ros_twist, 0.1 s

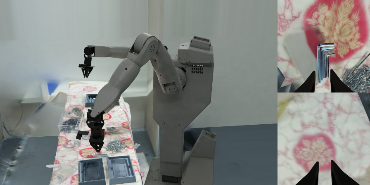R 752 -253 127, 12 19 -97, 98 -15 9, 18. L 322 691 44, 3 -17 -98, 16 -97 18, 22. Base. Head 22 56. Camera -176 2013 866, 20 -92 -34, -98 -21 0

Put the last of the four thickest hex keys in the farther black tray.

right_twist: {linear: {x: 0.000, y: 0.000, z: 0.000}, angular: {x: 0.00, y: 0.00, z: 0.00}}
right_gripper: {position: 0.018}
left_twist: {linear: {x: -0.003, y: 0.017, z: -0.025}, angular: {x: 0.00, y: 0.00, z: 0.00}}
left_gripper: {position: 0.023}
cmd_vel: {linear: {x: 0.000, y: 0.000}, angular: {z: 0.00}}
head: {pan: 0.00, tilt: 0.00}
